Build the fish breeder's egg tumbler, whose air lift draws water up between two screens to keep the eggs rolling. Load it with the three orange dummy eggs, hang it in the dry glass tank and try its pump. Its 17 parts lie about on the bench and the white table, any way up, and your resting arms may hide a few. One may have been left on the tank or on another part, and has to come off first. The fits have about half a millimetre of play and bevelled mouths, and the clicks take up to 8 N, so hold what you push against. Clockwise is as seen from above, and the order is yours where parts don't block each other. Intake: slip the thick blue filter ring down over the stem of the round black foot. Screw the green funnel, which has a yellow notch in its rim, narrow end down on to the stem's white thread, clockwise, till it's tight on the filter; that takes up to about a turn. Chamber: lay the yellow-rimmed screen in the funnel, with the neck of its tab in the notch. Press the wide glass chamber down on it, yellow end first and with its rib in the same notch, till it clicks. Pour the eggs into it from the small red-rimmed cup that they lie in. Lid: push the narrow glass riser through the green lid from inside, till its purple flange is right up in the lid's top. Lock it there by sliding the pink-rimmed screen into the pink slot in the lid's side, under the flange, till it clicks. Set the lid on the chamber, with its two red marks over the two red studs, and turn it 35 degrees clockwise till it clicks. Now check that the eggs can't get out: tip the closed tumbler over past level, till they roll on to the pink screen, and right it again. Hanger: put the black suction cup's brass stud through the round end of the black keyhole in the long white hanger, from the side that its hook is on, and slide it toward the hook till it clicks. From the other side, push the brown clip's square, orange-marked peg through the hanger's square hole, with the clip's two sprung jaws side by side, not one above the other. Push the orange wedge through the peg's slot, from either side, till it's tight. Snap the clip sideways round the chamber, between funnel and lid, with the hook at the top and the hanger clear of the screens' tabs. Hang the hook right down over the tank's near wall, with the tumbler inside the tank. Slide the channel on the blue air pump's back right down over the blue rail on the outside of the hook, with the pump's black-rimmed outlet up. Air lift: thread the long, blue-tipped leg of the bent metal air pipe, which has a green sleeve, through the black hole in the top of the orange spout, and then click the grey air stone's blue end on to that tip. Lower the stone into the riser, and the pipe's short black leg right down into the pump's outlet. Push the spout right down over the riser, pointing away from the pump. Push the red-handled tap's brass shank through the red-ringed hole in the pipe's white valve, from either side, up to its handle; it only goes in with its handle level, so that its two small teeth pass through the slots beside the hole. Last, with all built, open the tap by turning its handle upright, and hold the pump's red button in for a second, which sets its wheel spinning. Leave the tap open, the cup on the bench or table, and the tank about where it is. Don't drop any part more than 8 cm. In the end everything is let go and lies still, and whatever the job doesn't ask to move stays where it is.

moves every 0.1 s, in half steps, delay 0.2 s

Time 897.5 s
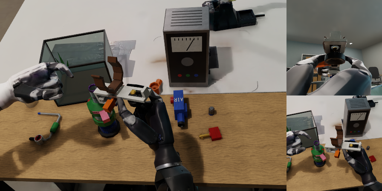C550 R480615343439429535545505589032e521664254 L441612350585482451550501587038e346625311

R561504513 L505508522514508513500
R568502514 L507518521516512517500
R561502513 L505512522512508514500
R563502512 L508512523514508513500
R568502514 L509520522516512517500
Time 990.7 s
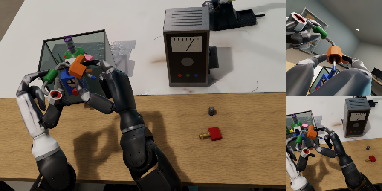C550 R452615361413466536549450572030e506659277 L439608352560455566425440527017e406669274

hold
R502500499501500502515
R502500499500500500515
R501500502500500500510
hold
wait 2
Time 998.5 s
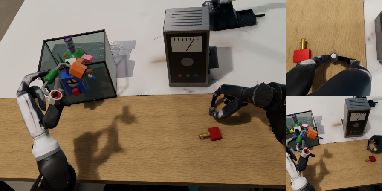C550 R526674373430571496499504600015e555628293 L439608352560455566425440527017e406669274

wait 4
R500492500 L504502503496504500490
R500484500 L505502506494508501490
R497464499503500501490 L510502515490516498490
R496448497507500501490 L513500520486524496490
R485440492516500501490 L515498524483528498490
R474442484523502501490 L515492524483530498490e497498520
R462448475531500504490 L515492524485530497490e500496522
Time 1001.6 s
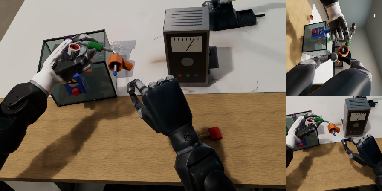C550 R477618348426512566505403524015e535659264 L456611375595468497502495600017e380650312

R475480495515498503490 L498494501
R478484498513498502490 Le468474517
R484486504509498500490 Le463468520
R488490511507500501490
R490490512505500502490
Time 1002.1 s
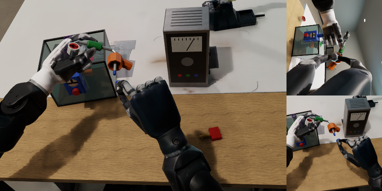C550 R472615347426504567507401513015e530660265 L456610375595469496502494600017e376647315

R489492510 Le475474513
R492492511 Le470470516
R496494514
R497494508
R497494504
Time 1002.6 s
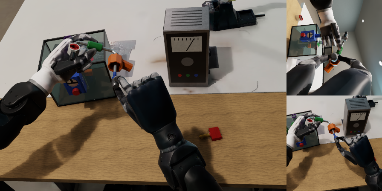C550 R471615350426502568507401511015e529660268 L456610375595469496502494600017e372643317

R498496501
R498496501
R498496501
R498496501
hold
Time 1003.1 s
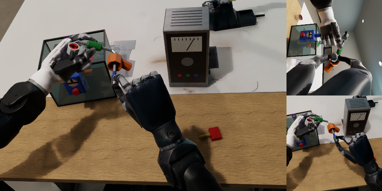C550 R471614350426502567507401511015e528659269 L456610375595469496502494600017e371642317

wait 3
R498500501502500499490
R496500502504502498490
R497500506
R498500510
R499500512
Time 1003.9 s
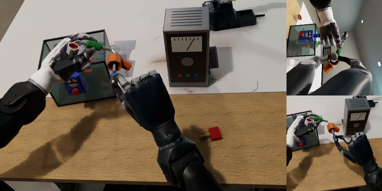C550 R471614351426501567507401509015e528659270 L456610375595469497502494600017e371642317

R499500512
R500500509
R499500507
hold
hold
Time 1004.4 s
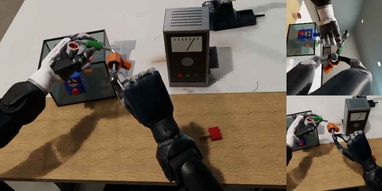C550 R470615353426502568506401509015e527659271 L456610376595469497501494600017e371642317

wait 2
R501498502
R500498504498502501490
R499498507496502500490 L503500496
R501500511 L504498495e485480510
R503502510497504499490 L507498492500504500490e484478513
R503502505 L510498488502506504490
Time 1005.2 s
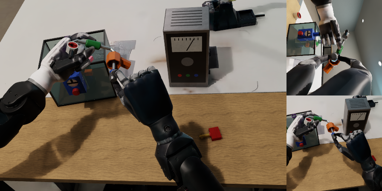C550 R470614354427502568506401510015e527659272 L455610377595467499499495600017e371641318

R502502504 L507500492
L503500496
L503500496
L503500496
L503500496
L503500496
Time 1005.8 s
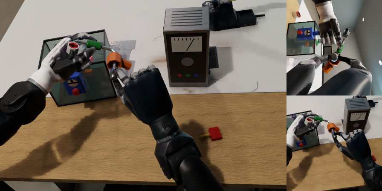C550 R470614354427502569507401510015e527659272 L456609375595469497501494600017e369639319

L503500496
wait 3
R502500499
R500498496 L500500500
R501498493
R502500490
R501502493 Le492486506
R500500496 Le490486507
hold
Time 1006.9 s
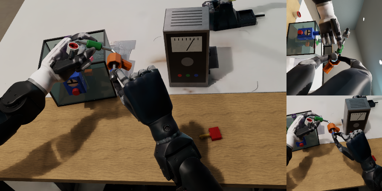C550 R470614354428503569507401511015e527659272 L456610375595469496503495600017e369639319

L497500506
L497500504
L497500504
L497500504
hold
R499500498502498499515
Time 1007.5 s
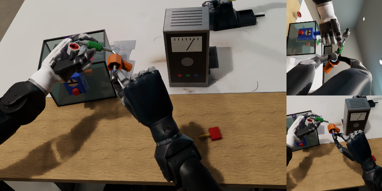C550 R470614353428503569507401511015e527659271 L456610375595469495503494600017e368638320

R499500498502500499515
R497498499502500499509
hold
hold
hold
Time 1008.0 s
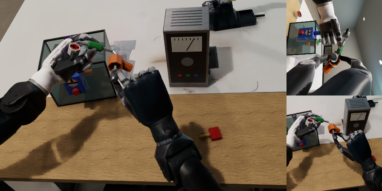C550 R470614353428503569506401511020e527659270 L457610375595469495503495600017e368637320

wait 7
R506500495
R512500489
R526506477496500500500
R538510469494498501500
R550524476484498499505
R553540485473498496505
R555550493468498494506
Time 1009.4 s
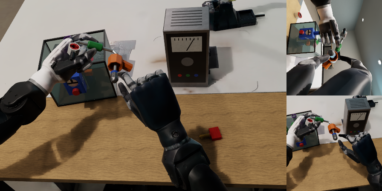C550 R476614349427505568507401514021e533658267 L457610375595469495503494600017e368637320

R555556498463498495506
R557560501461498494507
R558558503461498494506
R559556505462500493507e543480482
R556556504462500493506e541480488
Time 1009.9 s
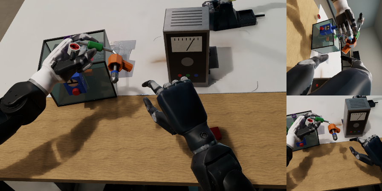C550 R488626349425528560502410544027e544655261 L457610375595469495503494600017e368637320

R556556502461498494507
R556556504461498494506
R560552507462498493506
R558550508462498493505
R558550508462498493507
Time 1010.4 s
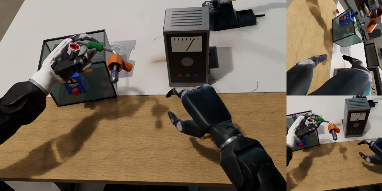C550 R500639350425549545497430572034e554649259 L457610375595469495503494600017e368637320

R558548508462498493506
R559548510462498493507
R557546510462498493505e520472526
R554546508463496495505e516474530
R550544510464496496505
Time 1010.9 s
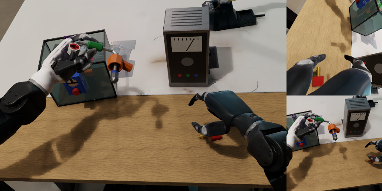C550 R512650352427563526493456589040e562641263 L457610375595469495503494600017e368637320

R550542510466498495500
R543534509470498495500
R533524507478498496500
R526520507481498499500
R520518503484498499500
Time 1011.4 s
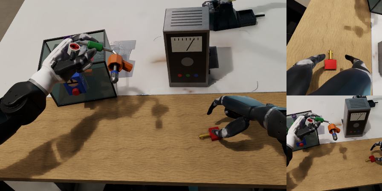C550 R524662355429571503490486598042e565635270 L457610375595469495503494600017e368637320

R517516502486498499500
R513512502488498499500
R510508502491498500500
R504506500494498501500
R504508500491498500500
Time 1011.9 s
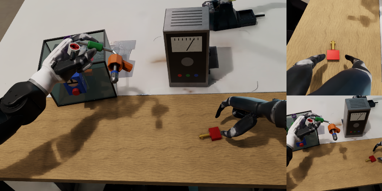C550 R529666356430571495489496599042e565632275 L457610375595469495503494600017e368637320

R506510499491498500500
R506508499491498500500
R502504499
hold
R495500498
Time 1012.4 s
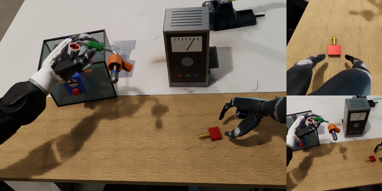C550 R532668356431572490489503599042e565631277 L457610375595469495503494600017e368637320

R495502496
R495502496
R496502497
hold
hold
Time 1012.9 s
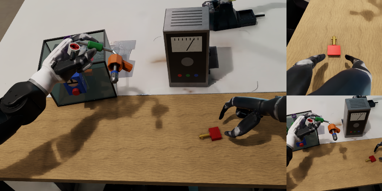C550 R531668356431571489488503599042e565630278 L457610375595469495503494600017e368637320

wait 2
R497504499
R495508498
R492516497
R489522497
R491522496
R492518497
R495516498
R495516498
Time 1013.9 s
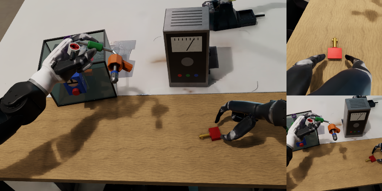C550 R528671355430571488487504599043e563632278 L457610375595469495503494600017e368637320

R494518497
R494518497
R495516498
R497510499
R500506500
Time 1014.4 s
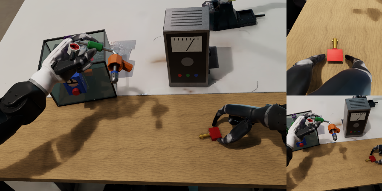C550 R527674355430571488487504599043e562634278 L457610375595469495503494600017e368637320

R503504501500500500460
R504504500500500500460
R503502501502500499472
R503502501501502497472
R503502501499502498472
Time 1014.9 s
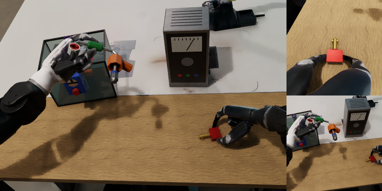C550 R526675355430570488487504599034e562634278 L457610375595469495503494600017e368637320

R504504498
hold
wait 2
R502492499
R500484500
R498462501504498500490
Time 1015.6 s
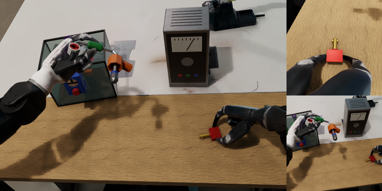C550 R526675355430571489488504599034e562634277 L457610375595469495503494600017e368637320

R495444503506496499490
R487430505513494495490
R480426506520490492490 Le492486506
R471424509529486487490 Le493486508
R469428510533484485490
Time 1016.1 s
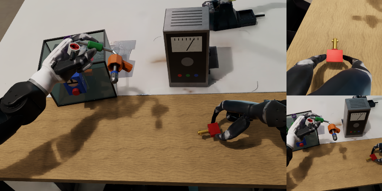C550 R523665354433574490484498599034e564632277 L457610375595469496503495600017e368637320

R464426510533482485490 L501494502
R466426509533482485490
R464426510534482487490e499494512
R463428508532482488490e496496514
R461426507532482488490
